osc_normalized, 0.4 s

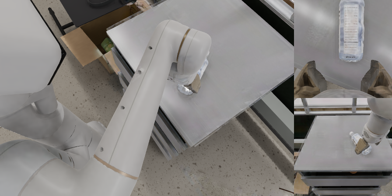R 445 -141 79, 23 2 -97, 42 -90 8, 111. Camera 182 -310 685, 21 29 -93, 82 -58 0

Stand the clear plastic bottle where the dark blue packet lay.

[0.323, 0.058, -0.068, 0.053, 0.140, 0.003, -0.22]
